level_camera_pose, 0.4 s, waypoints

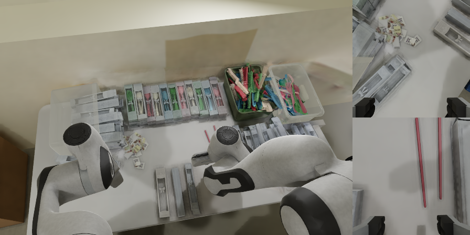R 181 981 319, 2 100 4, 98 -3 22, 57. L -232 849 252, 0 100 0, 68 0 -73, 77. Camera 1062, 2 88 47, 100 -2 0
R545745330502600504598497522057 L442712313500600500568500427077

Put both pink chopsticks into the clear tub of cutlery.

R551751354500600500597500525056 L442712313501600500568500427078
